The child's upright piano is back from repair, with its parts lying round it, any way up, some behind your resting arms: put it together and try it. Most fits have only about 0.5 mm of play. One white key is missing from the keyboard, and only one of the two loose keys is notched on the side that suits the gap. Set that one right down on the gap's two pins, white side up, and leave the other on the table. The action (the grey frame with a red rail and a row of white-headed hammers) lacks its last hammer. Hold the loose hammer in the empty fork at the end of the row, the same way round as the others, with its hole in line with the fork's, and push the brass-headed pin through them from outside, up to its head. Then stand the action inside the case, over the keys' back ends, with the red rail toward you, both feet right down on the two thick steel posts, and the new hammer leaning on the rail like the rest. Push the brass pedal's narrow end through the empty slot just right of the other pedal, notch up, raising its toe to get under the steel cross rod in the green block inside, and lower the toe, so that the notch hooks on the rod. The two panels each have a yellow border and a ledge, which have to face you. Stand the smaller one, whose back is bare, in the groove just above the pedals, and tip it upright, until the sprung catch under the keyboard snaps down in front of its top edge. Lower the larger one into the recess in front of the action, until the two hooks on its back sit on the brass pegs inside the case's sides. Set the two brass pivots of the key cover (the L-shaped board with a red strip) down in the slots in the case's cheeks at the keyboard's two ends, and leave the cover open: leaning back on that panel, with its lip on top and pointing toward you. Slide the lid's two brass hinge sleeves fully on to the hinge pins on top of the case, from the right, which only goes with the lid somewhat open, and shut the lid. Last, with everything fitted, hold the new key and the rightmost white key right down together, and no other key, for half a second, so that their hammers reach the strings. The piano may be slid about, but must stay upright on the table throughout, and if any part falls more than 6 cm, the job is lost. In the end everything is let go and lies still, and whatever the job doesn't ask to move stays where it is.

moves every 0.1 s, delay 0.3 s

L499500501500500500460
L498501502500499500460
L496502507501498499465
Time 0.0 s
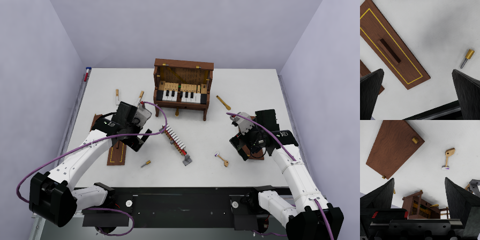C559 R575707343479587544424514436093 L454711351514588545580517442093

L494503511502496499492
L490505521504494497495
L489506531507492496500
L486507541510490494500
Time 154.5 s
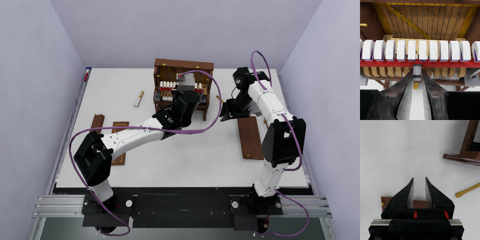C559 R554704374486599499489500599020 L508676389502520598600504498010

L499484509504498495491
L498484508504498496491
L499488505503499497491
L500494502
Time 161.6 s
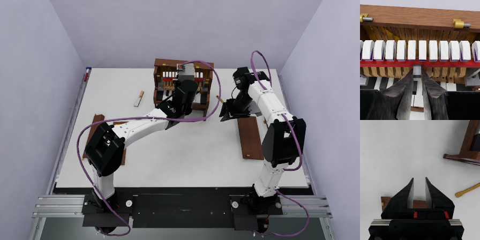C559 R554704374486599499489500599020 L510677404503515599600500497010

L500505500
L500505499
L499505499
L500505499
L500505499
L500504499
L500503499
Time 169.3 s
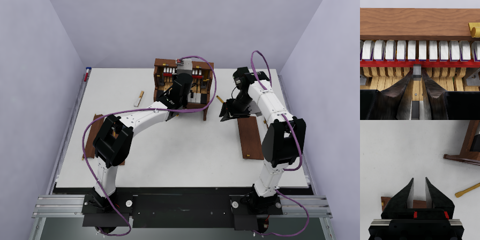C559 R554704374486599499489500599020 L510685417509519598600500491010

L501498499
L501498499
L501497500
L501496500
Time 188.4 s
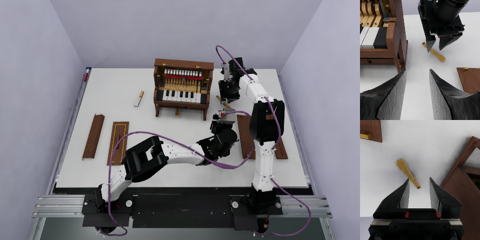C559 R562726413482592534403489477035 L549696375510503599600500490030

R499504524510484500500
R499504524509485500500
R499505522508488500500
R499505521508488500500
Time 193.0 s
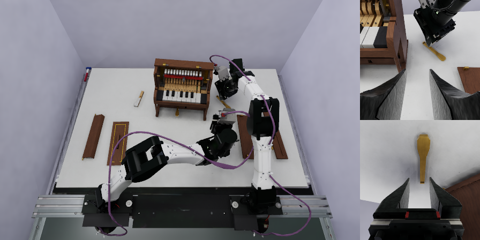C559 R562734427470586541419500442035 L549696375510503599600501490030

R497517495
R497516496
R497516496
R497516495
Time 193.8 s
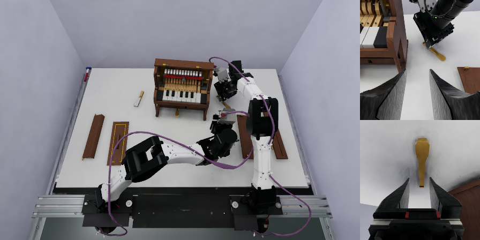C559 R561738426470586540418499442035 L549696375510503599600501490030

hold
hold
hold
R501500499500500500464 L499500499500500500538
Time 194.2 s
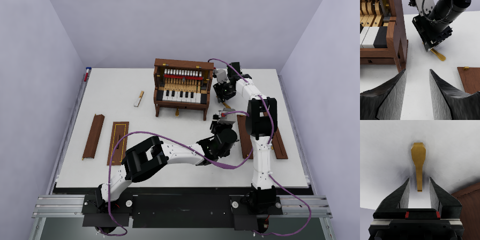C559 R561739426471587540418499443035 L549696375510503599600501490030

R501500499500500500464 L499499498500500500538
R501499499500500500478 L495499494499499501528
R500498498499499500491 L493498491498499502500
R502493498499500500491 L487496484496498503500
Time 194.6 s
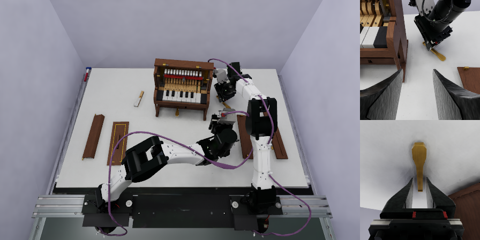C559 R561739426471587541418500443016 L549696375510503599600501490053

R504487498499500500491 L480493479494497503500
R504477498499501500491 L473488474493495503500
R504468497499502501491 L468483472493494503500
R503463494498506501491 L465483471493493503500
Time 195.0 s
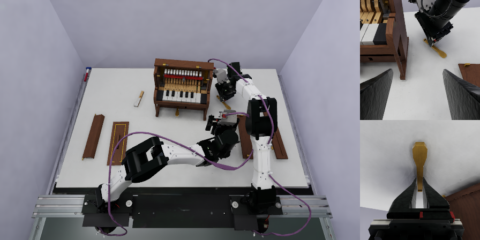C559 R561739426472587541418500443010 L549698373510505599599503490067

R504458494498510502491 L464489471492492505500
R502456490498515503491 L463495473492492507500
R501453488498518504491 L464497475493492507500
R498439487501520505491 L466492477494492506500
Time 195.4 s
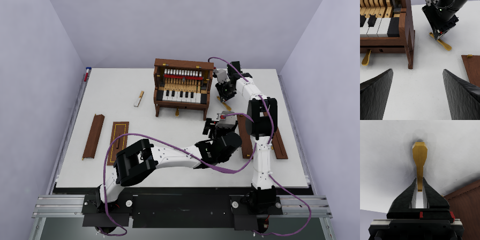C559 R561738424472589537417497445010 L544693366507511599600504492067

R498427486504520505491 L466485477495492504500
R496419486507517505491 L468481480497493502500
R493417488509514506491 L468481482498493502500
R491422488509511506490 L469483485499493503500
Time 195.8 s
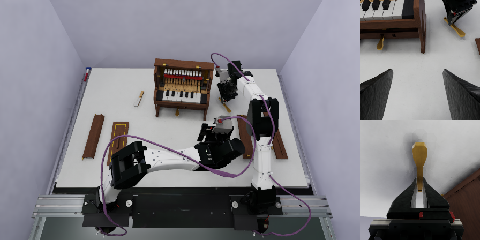C559 R562734420477591535409492460010 L538695358502521598599511496067

R492427485508510506491 L472482487499494502500
R493431482507509506491 L474483488500494502500
R493433480507509506491 L475485488500495503500
R493431478508509506491 L477485490501495503500
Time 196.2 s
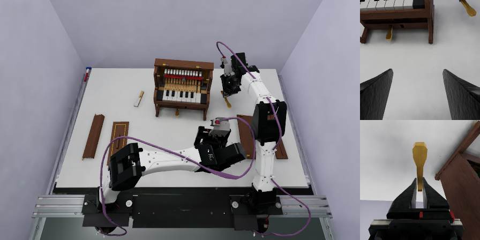C559 R560717418478588543405490472010 L534693353498526597599513498067

R493430476509509506491 L480486492502496502500
R494430475509509506491 L481488494502496503500
R495431474509509507491 L484489496502497503500
R496433473509509507491 L486488497503497502500
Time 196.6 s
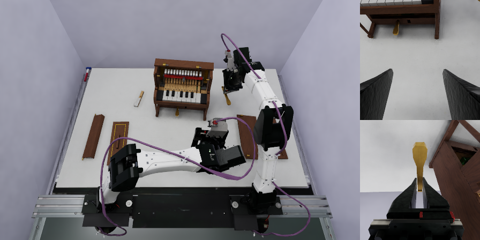C559 R558704414478585548403486479010 L530692350496529596599514500067

R496437471509509507491 L488489498503498502500
R491442467507508507491 L489490498503498502500
R486447464505508508491 L490490499503498501500
R476465465501505506491 L491490499503498501500
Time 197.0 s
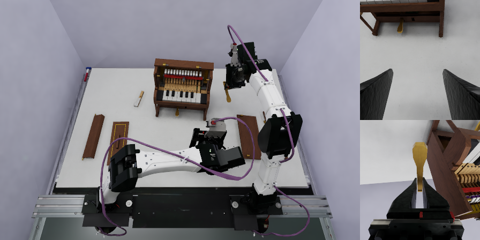C559 R557689408477581555403482486010 L528691349494530595599515502067

R470483466496504504491 L492490499503498501500
R473494472495502502491 L492490499503498501500
R473503473493502500491 L493491500503499501500
R475507474492502499491 L494493501503499501500
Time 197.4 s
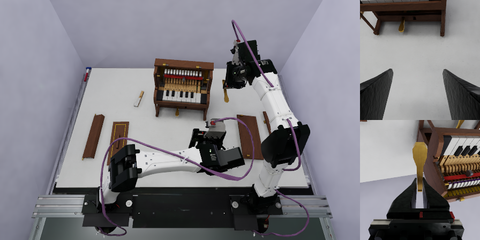C559 R551679400476578557403477491010 L527691348493530595599515502067

R474511474492502499491 L495494501
R471514472491501498491 L496495501
R472518471490501497491 L497496500
R474518472490501496491 L497498500
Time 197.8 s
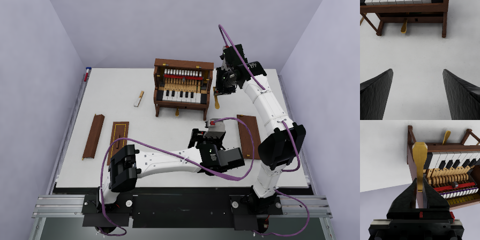C559 R541682392475583551403476492010 L527690348492529596599516503067

R485511480493502497490 L498499500
R490509482494502496491 L499502500
R493506483495503496491 L500503500
R492506483496502496491 L500504500
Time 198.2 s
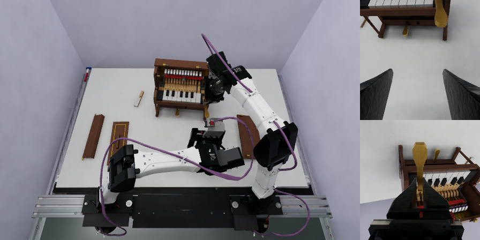C559 R530688384476588541403477492010 L526688348492527596599515504067

R490506482496501496491 L501503500
R493504485496501497491 L501502500
R497503489497501497491 L501502500
R499502491498502497491 L501502500
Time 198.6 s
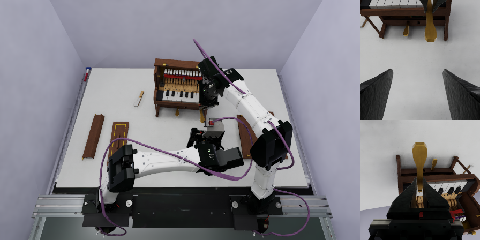C559 R526692380479591537402480494010 L525688348492527596599516504067

R499500491498501497491 L501502500
R498500490498501498491 L501502500
R498500490498501498491 L501502500
R500499492 L501501500
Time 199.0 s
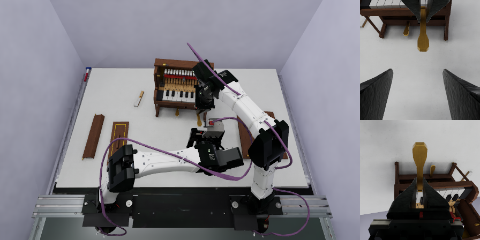C559 R524694377481592534402481495010 L525688348492527596599516504067

R501499492499501498491
R502498494
R503497495
R503496496
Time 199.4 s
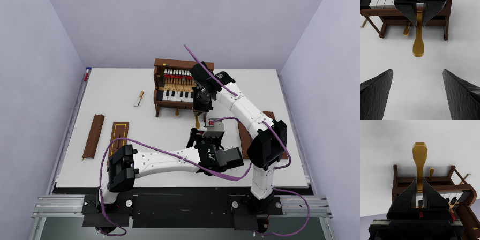C559 R522695375481593532402482495010 L525688348492527596599516504067

R504496497
R504496497
R503496497
R503496497
R502496498
R501495499
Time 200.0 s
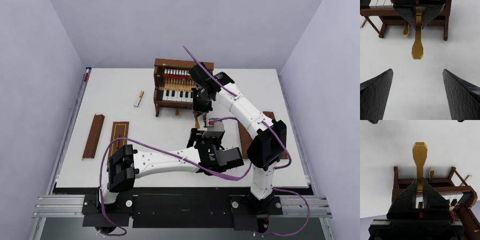C559 R522695374482593532402483496010 L525688348492527596599516504067

R500495500
R500495500
R499495501
R499495501
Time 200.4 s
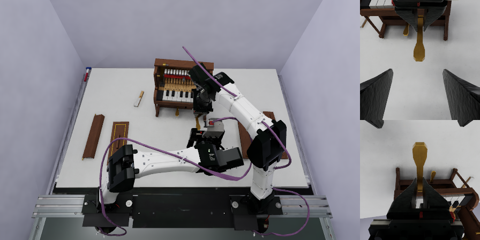C559 R523696373484594531401484496010 L525688348492527596599516504067

R499495501
R499495501
R499495501
R499495501
R499495501
R499495501
R499496501
R500497500
R500498500
hold
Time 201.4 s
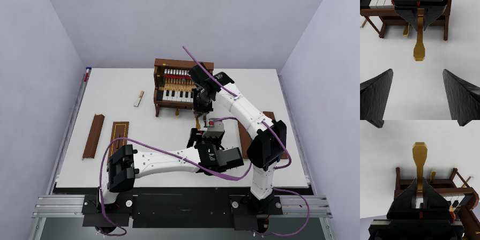C559 R523695374484594531401484496010 L525688348492527596599516504067

hold
hold
hold
hold
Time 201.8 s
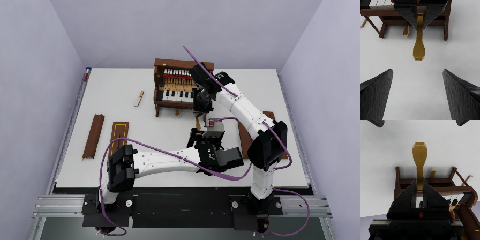C559 R523695374483593532401484496010 L525688348492527596599516504067

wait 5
L500501501
L499501503
L499501505
L499502506
L497503509
L496503510
L495503513
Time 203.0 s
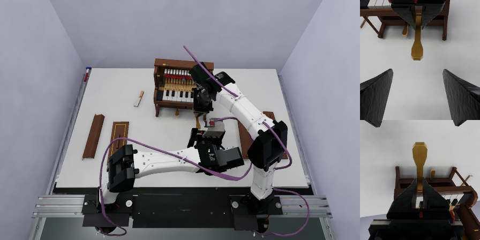C559 R523694374483593532401484496010 L526688348493527596599516503067

L495501515
L495498515
L496496514
L496494511501500497500
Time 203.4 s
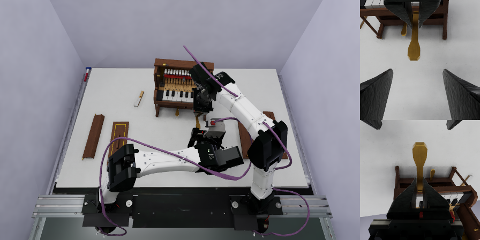C559 R523694374483593532401484496010 L526691350493528596598518502067

L495493510501501497500
L495491511501501496500
L495489510501500496500
L496488510501500495500
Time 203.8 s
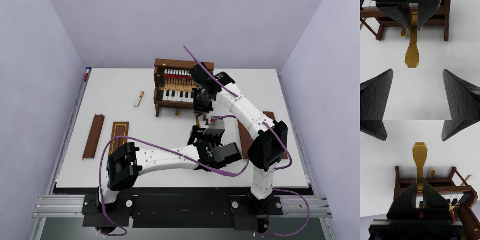C559 R523694374483593532401484496010 L526693353492528596598519502067

L496490510501499496500
L495491508501500496500
L495491507501499496500
L495491505501499497500
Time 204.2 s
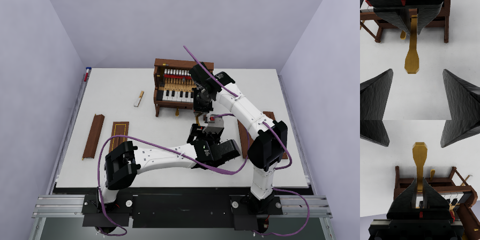C559 R523694374483593532401484496010 L526693355493528596598519501067

L495490504501499496500
L495490504501499496500
L495490504500499496500
L495491503500499497500
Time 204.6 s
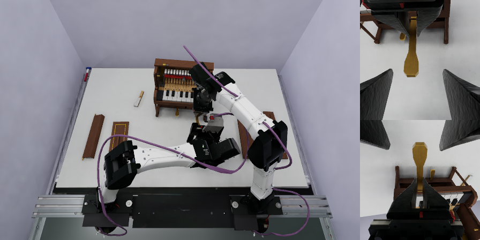C559 R523694374483593532401484496010 L526694356493528596598519501067

L496493502
L499497500
hold
L500502499
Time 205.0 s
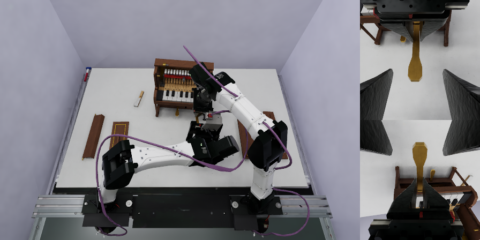C559 R523695374483593532401484496010 L525692357493527596599517502067

L500502499
L500502500
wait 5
L500501500500500500460
L501501500500500500460
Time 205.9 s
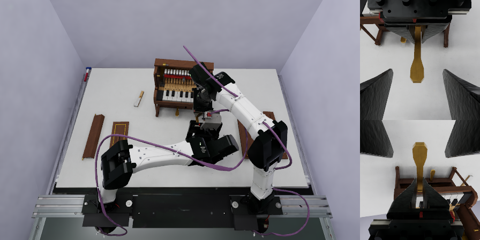C559 R523695374483593532401484496010 L525691357494528596599516502067

L501501500500500500460
L501501500500500500470
L501501500500500500474
L501501500500500500483
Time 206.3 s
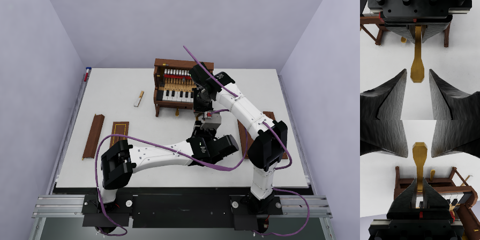C559 R523695374483593532401484496010 L525691357494528596599516502027

L501501500500500500483
L500501500500500500483
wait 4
R500500500500500499527
R500500500500500499527
R500500500500500499524
hold
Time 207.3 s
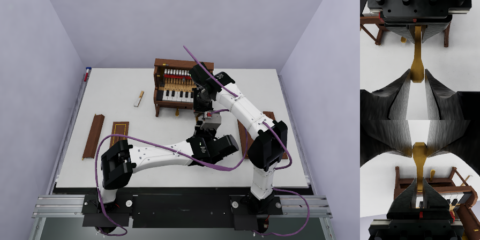C559 R523695374483593532401484496011 L525691357494528596599516502018

hold
hold
hold
R500499500
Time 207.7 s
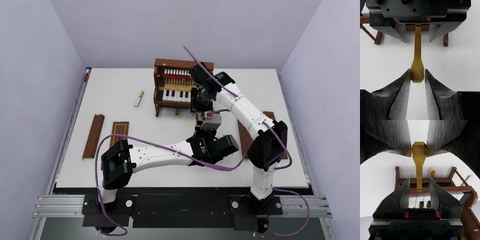C559 R523695374483593532401484496036 L525691357494528596599516501018

R500498500
R501494499
R502491498
R504487496
R505483494
R505482493
R505482493
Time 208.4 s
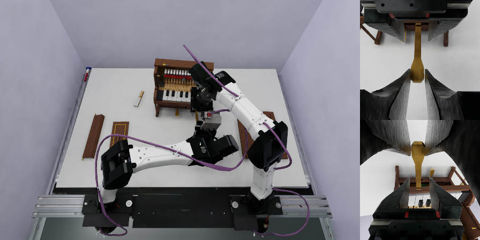C559 R523693373483593532401484496036 L525691357494528596599516501018

R505488493
R505492495
R504496496
R503497498 L499500501
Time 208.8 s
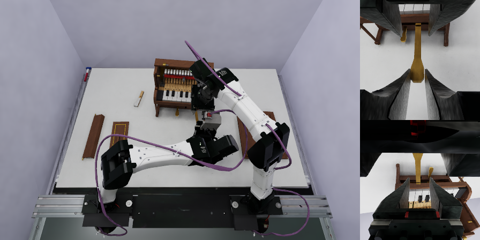C559 R523688372483593532401484495036 L525691357494528596599516501018

R502496499 L499502501501501499490
R502496500 L498503502
R501496500 L497503503502502498490
R501497501 L497498504502503497490
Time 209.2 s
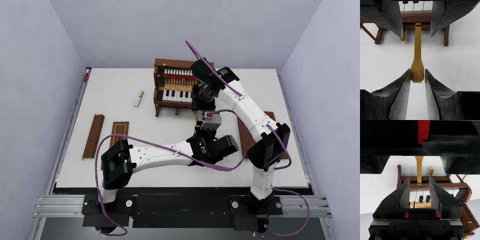C559 R524687371484594531401485496036 L525692357494528596599516501018

R501497500 L495498505503504495490
R501498500 L494495506503506493490
R503498501 L494496507503507491490
R505497501 L497498508503509490490
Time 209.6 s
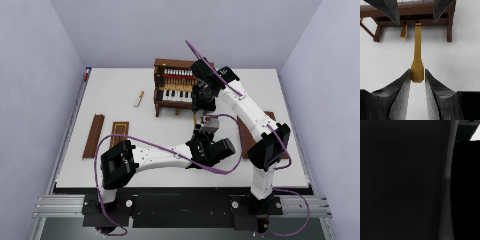C559 R524687371484594531401485496036 L523698357494528596598519500018

R509496501503500501500 L500501509504511489490
R513495500505500500500 L501504510504512489490
R521493497508499500500 L502504510504513489490
R529492498512498499500 L504502511505514488490
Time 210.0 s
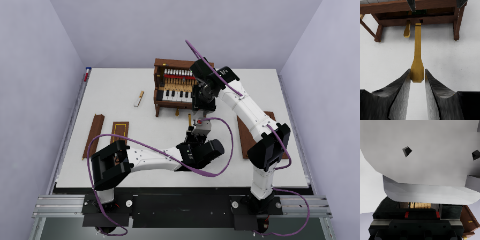C559 R524687371484594531401485496036 L517704359498526597598518498018

R538491499516498498500 L505500511506515487490
R543489501519497498500 L505500511506515486490
R535491505518497498500 L509493509506513487490
R535491507519497498500 L511491509506513487490
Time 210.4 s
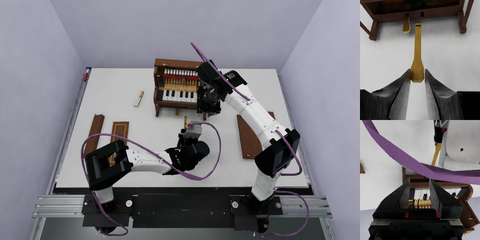C559 R530685368485592536401486495036 L512713361505525597598516491018

R536492508519496497500 L512492508506514487490
R537497506517496496500 L509498507506514489490
R540493505519496496500 L506502508505513490490
R540490506521496497500 L508504508505513491490
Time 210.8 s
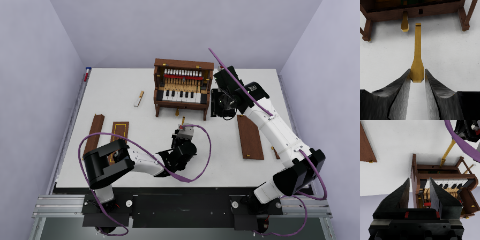C559 R542680365485585551401488491036 L509718364513522597598510484018

R537492506520496497500 L510504506505513492490
R538491506520495496500 L510504506505513492490
R534491506519494496500 L511502506506513492490
R524495507515494497500 L512497505505512493490
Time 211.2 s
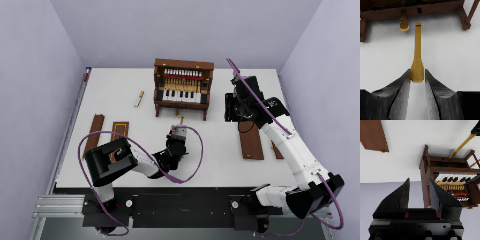C559 R555677363487576564401492489036 L505722366520519596598505479018

R517496507512493498500 L514495507505510493490
R512497509511492498500 L515493508505509494490
R508501509508493499500 L516495511505508495490
R505503508506494499500 L515498512504508496490
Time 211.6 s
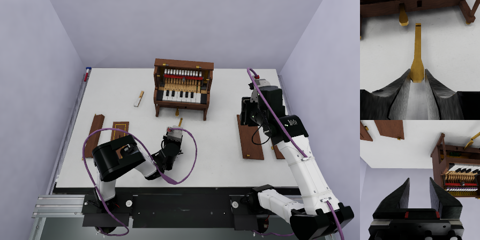C559 R568674361490565576401497489036 L504727367525518595596503474018

R498502509504494500500 L516496514504507496490
R495504509503495500500 L518493514504507495490
R496506509502496501500 L520488512505507495490
R496506508501496501500 L520487512505507494490
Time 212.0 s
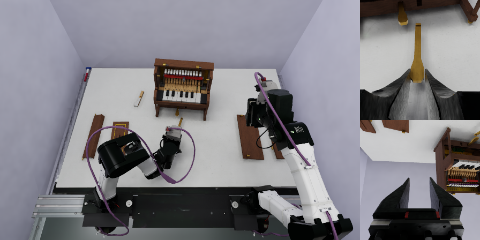C559 R572672361489560580401500486036 L503730369527518595596502472018

R496506508501497501500 L520487512505507494490
R497504507501497500500 L519489512505506495490
R497503506 L518490513505506495490
R499502504 L519490512505506495490
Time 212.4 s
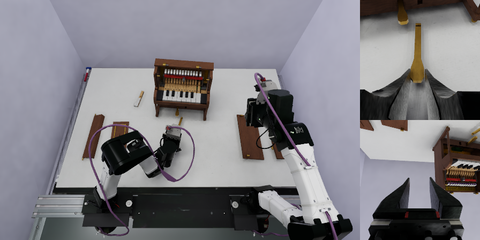C559 R572672361487559580401500484036 L503732372528518594596502472018

R500502502 L518488511505507495490
L518486509505507495490
L518485508505507495490
L518484507505506495490
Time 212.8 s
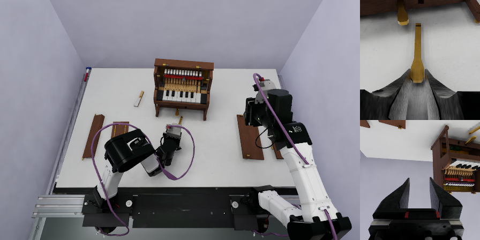C559 R571673363485558580402500482036 L503734374527518595596502472018

L518485506505506496490
L517485506505506496490
L517485505505506496490
L515487505504505496490
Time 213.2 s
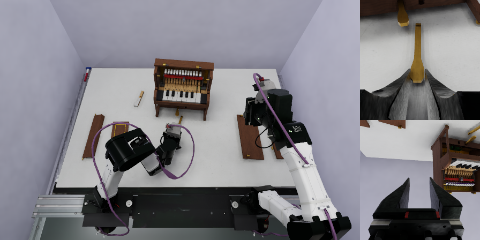C559 R571673363485558580402500482036 L503734375527518594596502472018

L510490503503504497490
L505496501502502499490
hold
hold
